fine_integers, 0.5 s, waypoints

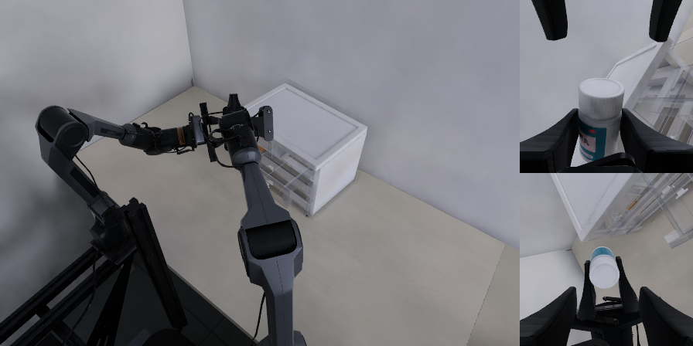R 320 107 340, 53 54 -66, -49 -44 -75, 55. L 362 155 291, 81 -59 1, -37 -52 -77, 36. Camera -213 -412 951, 54 44 -72, 63 -77 0
32004,10728,34035,-21275,9207,-3835,5499,36184,15539,29078,-15261,14369,-21016,3581

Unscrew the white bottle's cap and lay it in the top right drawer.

34731,13196,31415,-21293,9170,-3905,5034,36179,15530,29071,-15246,14399,-21009,1534
